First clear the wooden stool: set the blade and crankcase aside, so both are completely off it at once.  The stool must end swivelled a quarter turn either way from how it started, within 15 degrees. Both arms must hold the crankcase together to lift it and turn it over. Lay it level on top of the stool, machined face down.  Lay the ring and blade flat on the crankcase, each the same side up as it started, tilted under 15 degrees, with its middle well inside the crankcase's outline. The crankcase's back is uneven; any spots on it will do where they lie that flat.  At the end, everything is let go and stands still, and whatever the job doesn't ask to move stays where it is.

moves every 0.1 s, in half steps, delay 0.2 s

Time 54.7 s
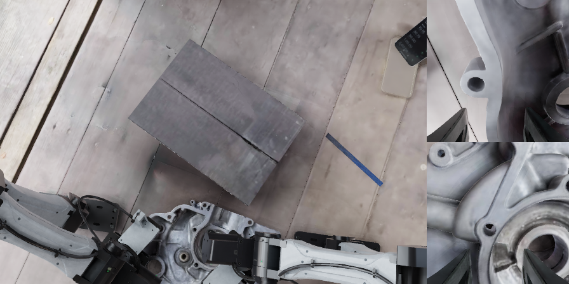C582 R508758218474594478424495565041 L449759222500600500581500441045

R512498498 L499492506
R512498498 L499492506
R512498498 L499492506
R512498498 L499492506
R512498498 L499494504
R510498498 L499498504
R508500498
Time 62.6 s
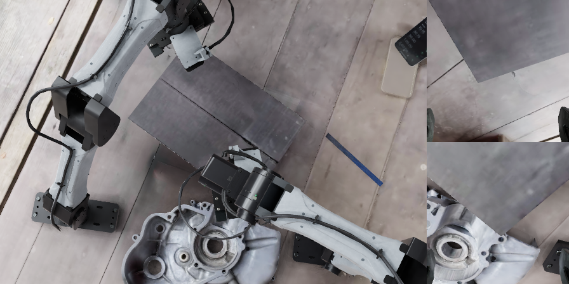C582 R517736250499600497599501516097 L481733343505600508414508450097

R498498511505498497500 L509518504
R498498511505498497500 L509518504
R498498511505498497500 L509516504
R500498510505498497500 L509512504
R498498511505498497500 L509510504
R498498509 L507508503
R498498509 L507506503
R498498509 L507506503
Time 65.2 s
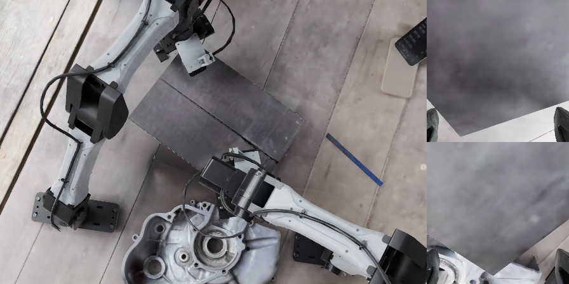C582 R519748251503600498599497516086 L480749343498600498414498450086

R506516511500492502500 L508492490505500495500
R519512513500488500500 L504482489505498495500
R539512523500474500500 L493472483505496495500
R560510537502464500500 L483472475503494495500
R580510553506456499500 L475474464501494496500
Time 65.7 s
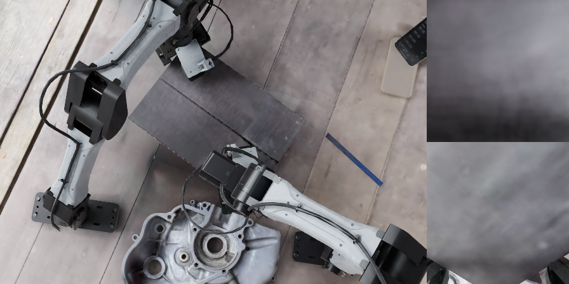C582 R518750253501600497598500519075 L480754342498600498414497450075

R593510565509450494500 L467474456498492498500
R594510575513448491500 L463476446494494501500
R593510579516446491500 L461480438490494502500
R591510586518444490500 L461482428488486502500
R587510591518442490500 L458484421486476503500
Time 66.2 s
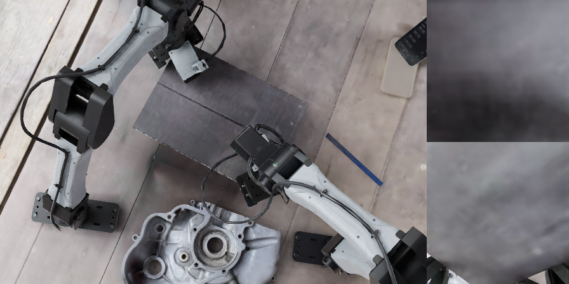C582 R529750260496599491590508543075 L476753342501600505417504445075

R581508598520442490500 L458486413484464503500
R574508604521440492500 L461488408484458501500
R565506613521440494500 L467488407486454501500
R559504623524442495500 L468492402484452501500
R551502631525442495500 L474492399484450501500
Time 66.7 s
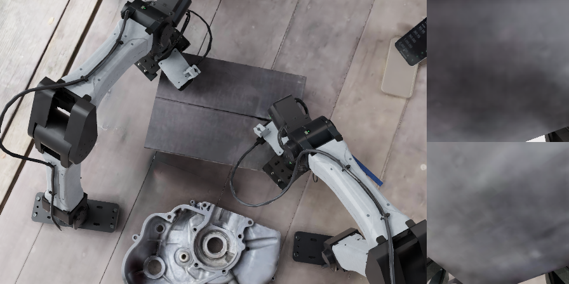C582 R543751270497599488572511568075 L469751335501600506429505430075

R543502636528442498500 L480494398484450501500
R538502641529442500500 L487494394484450501500
R533502646529442502500 L495496391484452499500
R526500650531444502500 L502496389484452499500
R518500651531444504500 L508496388483452497500
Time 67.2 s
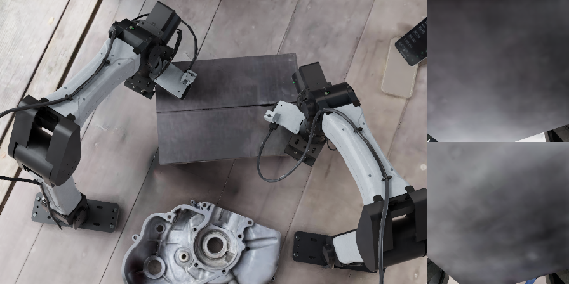C582 R553751284500599485546514588075 L463751325500600507456506410075

R508500651532444508500 L516498387483452497500
R500502653531446510500 L522498385483452495500
R491502651529446513500 L530498386482452493500
R483504652529446513500 L537498387482452491500
R475504650529446515500 L543500387482452491500
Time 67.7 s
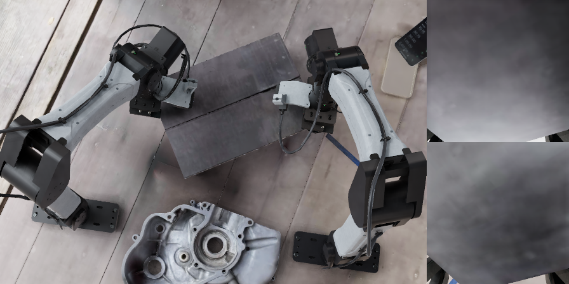C582 R560751302505599485515514598075 L463750313496600508487508401075

R467506643527446515500 L549500390484452489500
R458506635524446518500 L557500395485450487500
R450510628522446518500 L564500400487450484500
R442512620518448521500 L569500407487450484500
R436512611516448521500 L574500412488452482500
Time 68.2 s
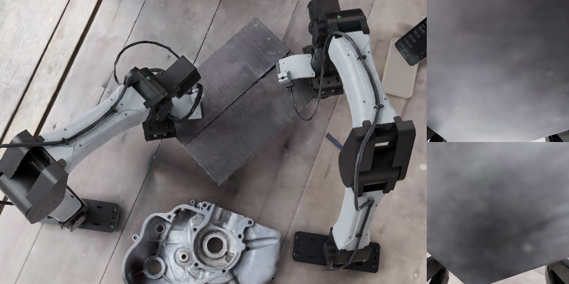C582 R562750322508599490483511598075 L467750300492599507518508402075

R436514588514458520500 L569500427488460482500
R438514565510466520500 L562500441488470482500
R440516538508476519500 L547500458489480484500
R444516527506484519500 L540500467491490484500
R449516518507492517500 L535500473491500485500
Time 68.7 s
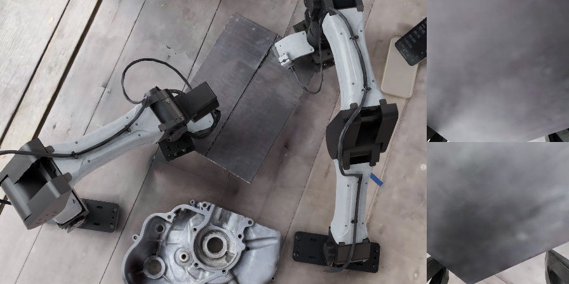C582 R560750337508600495460508591075 L473750290492600505542508410075

R452516516507498517500 L532498477491506485500
R462514504507506517507 L523498483489512486507
R468512494507512517507 L515496491489520486507
R475502487510518518512 L506494501491526485512
R483486487512522518508 L502494508493528487509
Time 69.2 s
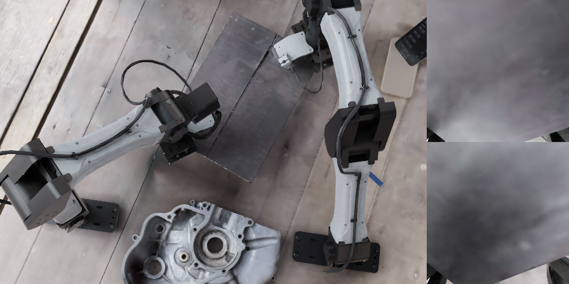C582 R559752337508600494458509591079 L473750289493600504543507410079

R489478486511522514505 L496492511496526489505
R495476487511520512507 L492492512498522492507
R495480487508518511507 L492492510501520494506
R499484484504516509500 L491490508503518493500
R501484485504516509500 L491490506503516495500
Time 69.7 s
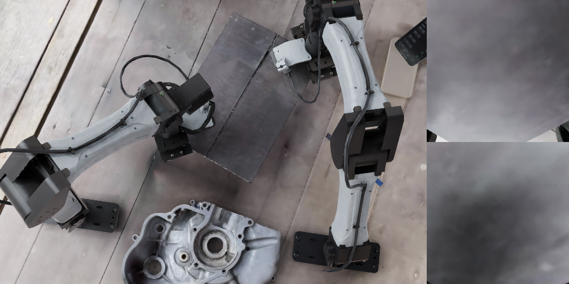C582 R558753334504600497467504594094 L473750291497600499531500405094

R499486486504512509500 L493490504503512495500
R497484484502510510500 L493490504501510496500
R497482486504510509500 L491490504501510496500
R494484489504508509500 L493490504503506495500
R492484489502506510500 L496490499503504495500
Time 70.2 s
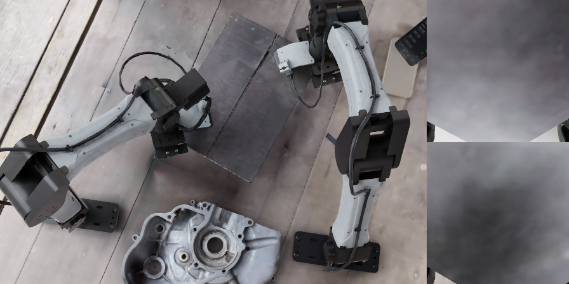C582 R560753332504600498473503596095 L471750293497600499523500403095

R490484492502504510500 L497490496503502495500
R490486492502504508500 L497490496
R490486492502504508500 L497490496
R490486492502504508500 L497492496
R490486492502504508500 L497492496
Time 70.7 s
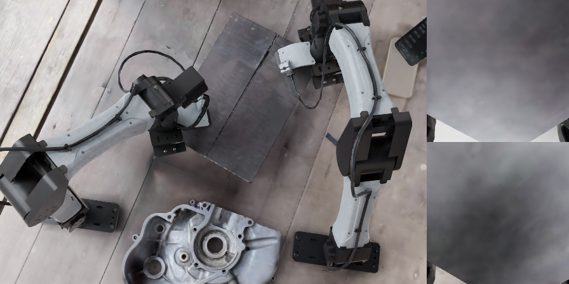C582 R561753331504600498475503597095 L471750294497600500522500402095

R490486492502504508500 L497492496
R491486494502502508500 L497492496
R491490494502502508500 L497492496
R493492493501502506500 L500492498
R493492493501502506500 L502496500
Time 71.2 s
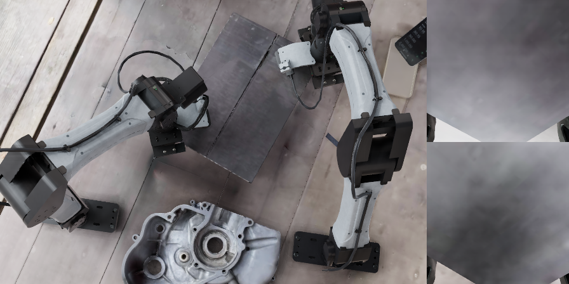C582 R560752331503600499476502597095 L470750293498600500521500402095

R493490495501502506500 L502500500
R493490495501500506500
R493490495501500506500
R493490495501500506500
R493490495501500506500
R493490495501500506500
R493492495
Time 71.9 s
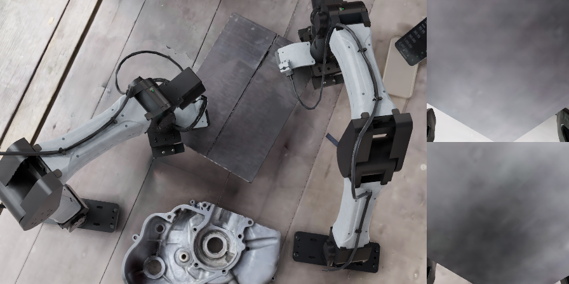C582 R560752331503600499476502597095 L470749293499600501521501402095

R495496497
hold
hold
hold
hold
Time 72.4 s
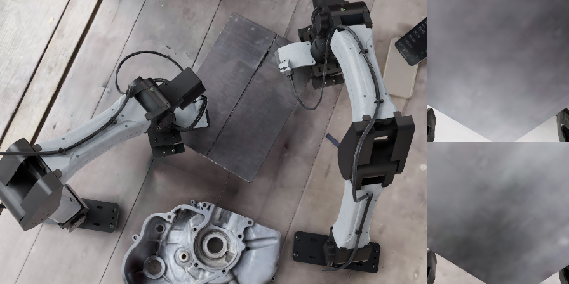C582 R559751331501600500476501597095 L471749293499600501521501402095

R502486498 L500496500
R502470500 L500492500
R498442492500506500500 L500482500
R493418485500510502500 L500474498
R491416475498512500500 L500468500
R481434447496526501500 L502452502
R473460424494538501500 L502440502
R474482432494534501500 L500450500
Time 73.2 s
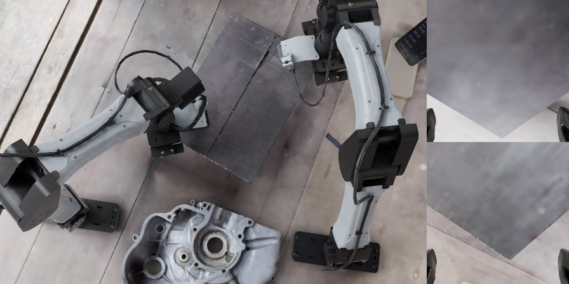C582 R559740330500600502481498598095 L470747293499600501521501402095

R467492435496538501500 L495450485498496500500
R464502440498544502500 L488448470496494503500
R472506453498538500500 L491456473496494503500
R466500452502540502500 L488464462498488500500
R464498450505546503500 L485478446498482500500
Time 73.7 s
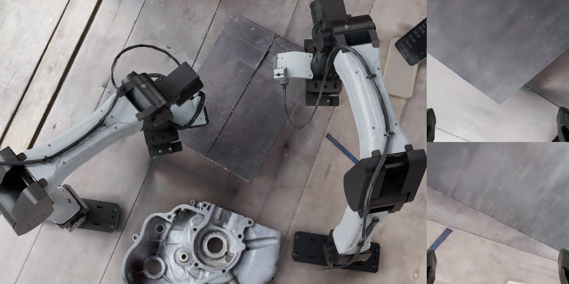C582 R555736314500600497503503600095 L470738292500600501523501403095

R471502455502538502500 L486488452498484502500
R466498454505542503500 L483496444497480505500
R466500450505548503500 L482500440497478505500
R471504457500538502500 L484504450497482505500
R466500452502542502500 L482500449498478502500
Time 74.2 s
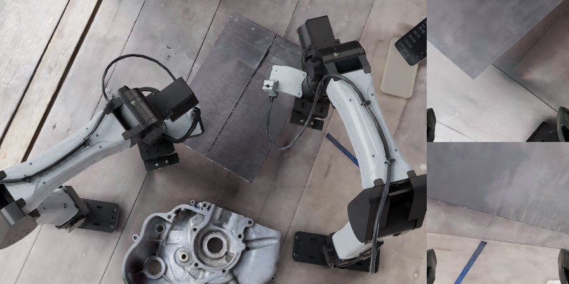C582 R550736303499600499526501597095 L468734284501600501530501405095

R465502448502548502500 L483500446498476502500
R472506453500538500500 L485502456499480504500
R470500451502542502500 L484500450499478504500
R467502447502548502500 L481500447499474504500
R475506454500538502500 L481502455499478504500
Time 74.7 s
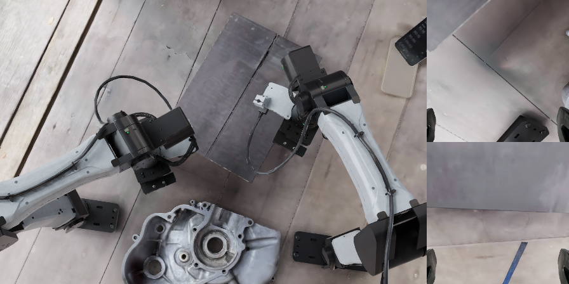C582 R545736291498600499548502588095 L465734274501600501539500408095

R469502449500542502500 L480500451499478504500
R469502445500550502500 L479502447499474504500
R475504454500540500500 L481504457499478506500
R470502451500544500500 L480502451499478504500
R469502445500550500500 L480502449501474504500
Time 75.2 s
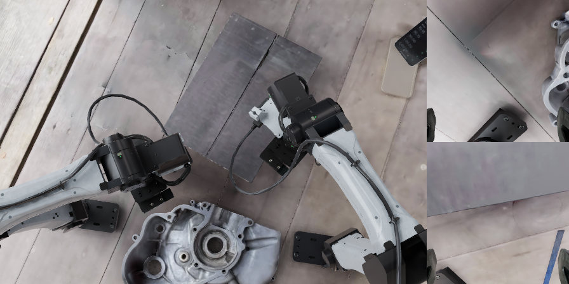C582 R540736278497600500567502574095 L463734263502600501548500412095

R475506454500540500500 L480502459501478506500
R473502448502544500500 L478500453501476506500
R473502446502552500500 L478502451501472506500
R477504458502542500500 L480504459501476506500
R474504450502546500500 L477502458501474506500
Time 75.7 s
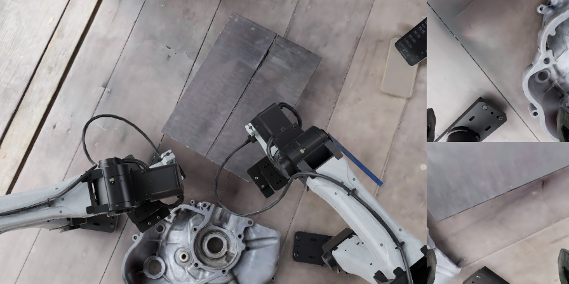C582 R534736267497600500582503557095 L460734254502600500556499417095

R473504446502552498500 L476502454501470506500
R479506457502542498500 L478504462502476508500
R476504454502546498500 L476504460504474507500
R475504448502554498500 L477504456504470507500
R479504457502544498500 L478502464503476505500
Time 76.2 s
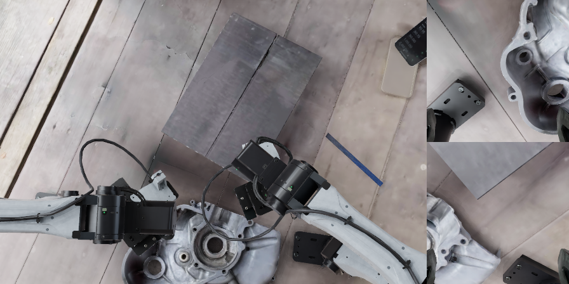C582 R528736254495600500593504537095 L458734243502600499564498423095

R478504451504548497500 L478502462505472505500
R477504447504554497500 L475502458505468505500
R482504459505544495500 L479504465505476507500
R479504455505548497500 L479506465505472507500
R476504452505556497500 L478506462505468505500
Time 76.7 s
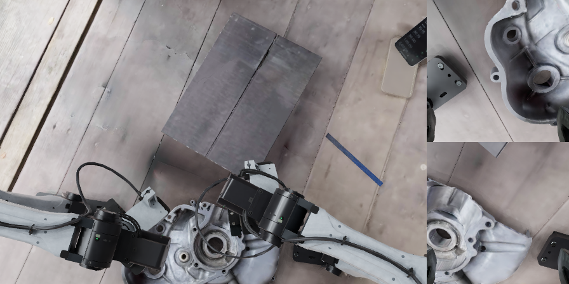C582 R523736242495600500599505514095 L454734232502600498571497430095

R480504463507544496500 L481506467507476505500
R477504458507548496500 L487522478507476505472
R474504460507552496500 L494536489507478505472
R473504467507544496500 L496536493507484505484
R470506471508542498483 L501530496506490501478
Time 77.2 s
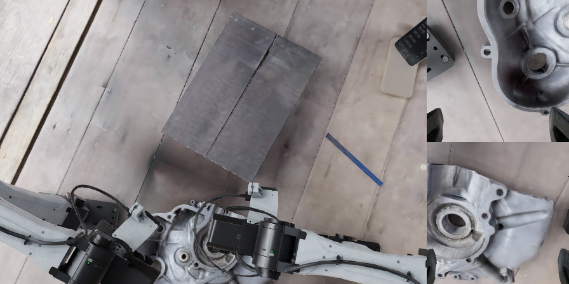C582 R519736231496600500599504490095 L451736225501600498579498438076

R469506480511540502483 L506522499504492499479
R469508478511534502490 L504522501506496499489
R472508483511530502500 L503518504506498501500
R474506493511524502500 L503514504
R478510502511516502460 L501512504506498501493
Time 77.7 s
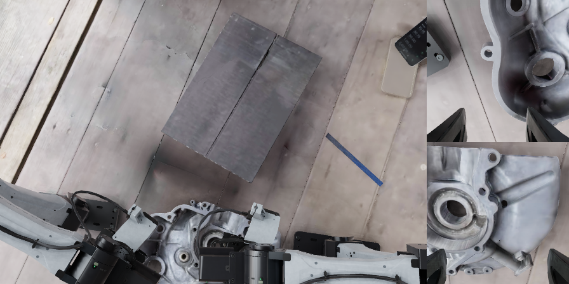C582 R516738222498600500595502470079 L450741224500600498582499442048

R481514508510510500460 L501510506506498501493
R484518509510506500478 L499510506507498503500
R490524510510504498500 L499508506507500503500
R494528509510502498500 L499510506507500503500
R494524511509500496500 L499510506507500503500
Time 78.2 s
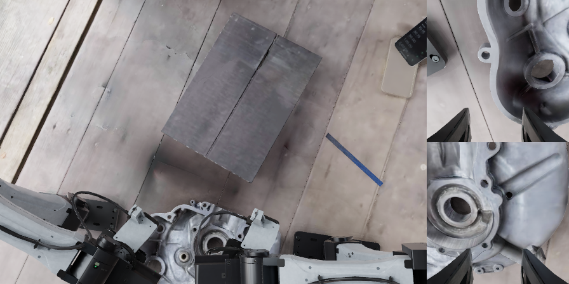C582 R513739220496600500592504461039 L451742223501600498582498443041

R492516510510500498500 L499508506507500503500
R492512510510500498500 L499506506507500503500
R494510511509500496500 L497506507507500503500
R496510511509500496500 L497506507507500503500
R498510511509500496500 L497506507507500503500
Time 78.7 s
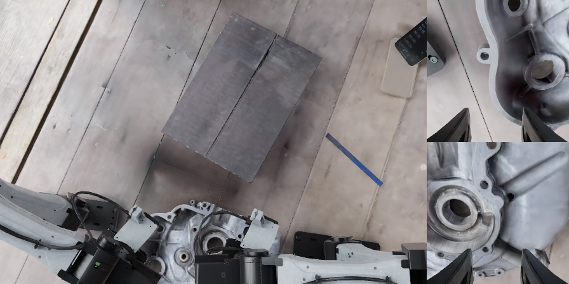C582 R513741220496600500592504461039 L451743223501600498582498443041

R498510511509500496500 L497504507507500503500
R498510511509500496500 L499504506507500503500
R496510511509500496500 L499504506507500503500
R496510511509500496500 L499504506507500503500
R498508509509498496500 L499504506507500503500
R497506507507498496500 L499502506506500501500
R499506506507498496500 L499502506
R498506509507500496500 L499500506
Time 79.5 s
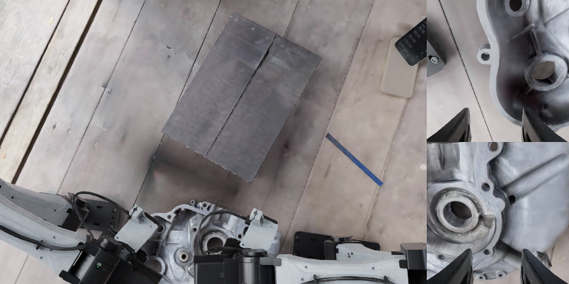C582 R513742220496600501592504461039 L451743223500600498582499443041

R497506507507500496500 L499500506
R499506506507500496500 L499500506
R499506506507500496500 L499500506
R499506506507498496500 L500500508
R498506509505498497500 L500500508
R498506509505498497500 L499500506
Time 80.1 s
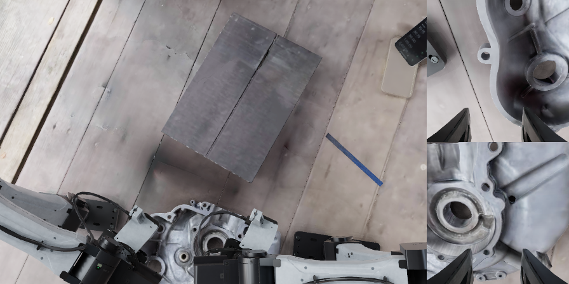C582 R513742220496600502592504461039 L451743223500600499582499443041

R499506506505500497500 L499500506
R497506507505500497500 L499500506
R497520505505500497500 L497516505
R496536501505498497500 L496530501
R496554499505498497500 L496548499
R491558498505498497500 L501550496
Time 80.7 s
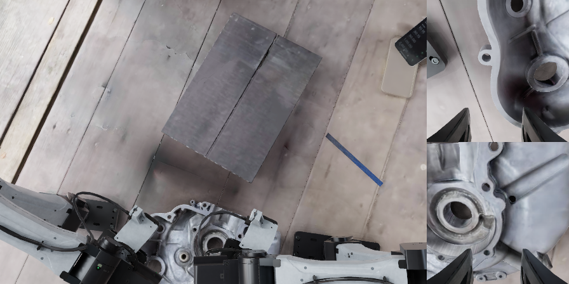C582 R513743220496600502592504461039 L450744224499600499582500443041

R485552499 L507548495
R484542501507500503500 L509540492
R484530501507500503500 L511526494
R489526504507500503500 L511522496
R489524506506500501500 L510518498
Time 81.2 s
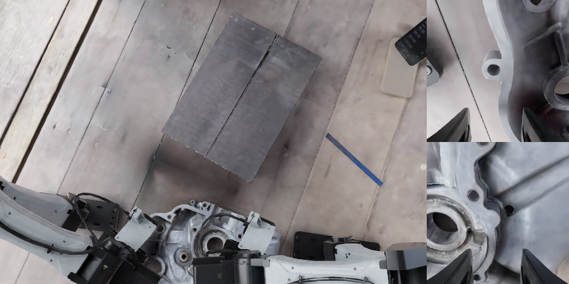C582 R513752219498600502592502461039 L448754223498600500582502442041

R493526507 L506520501
R493524507506500499500 L506520501
R495522507506500499500 L506518501
R495520507506500499500 L504516501
R497520507506500499500 L504516501
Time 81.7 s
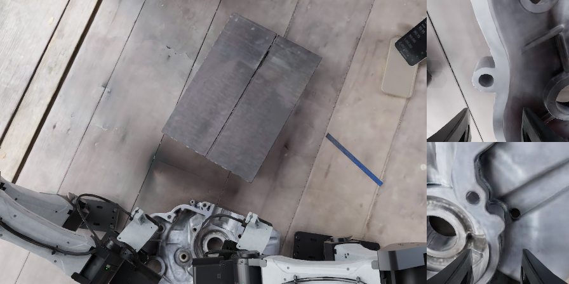C582 R512756219497600502592504461039 L449757223499600500582500443041

R497518507506500499500 L505512503
R498514509506500499500 L505508503
R498510509505500497500 L503504504
R498508509505500497500 L503504504
R500508508505500497500 L501504504
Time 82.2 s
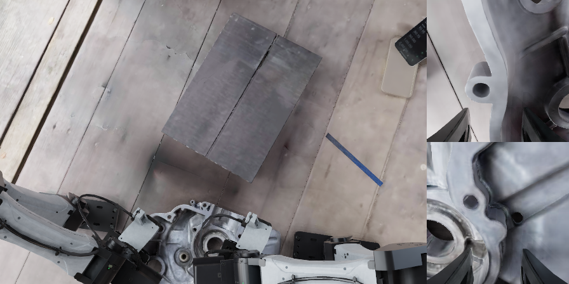C582 R512758219496600502592504461039 L449759222500600499582500443041

R500506508505500497500 L501502504
R500506508505500497500 L501502504
R500506508505500497500 L501502506
R500506508505500497500 L501502504
R500506508505500497500 L501502504
R499504506505500497500 L501502504
R497502505 L501502504
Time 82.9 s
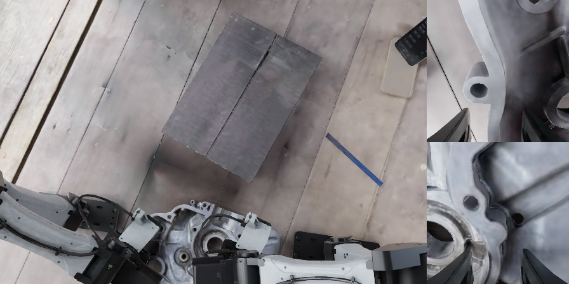C582 R512758219497600502592504461039 L450759222500600499582499443041

R496498503 L501502506
R496498503 L501502504
R496496501
R496496501
R496496501
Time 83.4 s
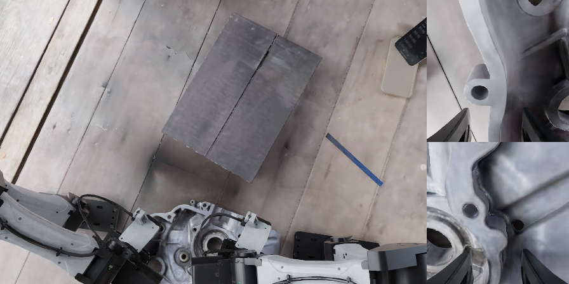C582 R512759220498600504592503461039 L450759222500600500582500443041

R496496501
R496496501
R496496501
R496496501
R498498498500500502461 L500500500500502502460
R498498498500500502461 L500500500500500500460
R500500498500500500483 L493500505503500504481
R496500501500500502485 L491502508503500505485
R496500501500500502485 L492502510505500503485
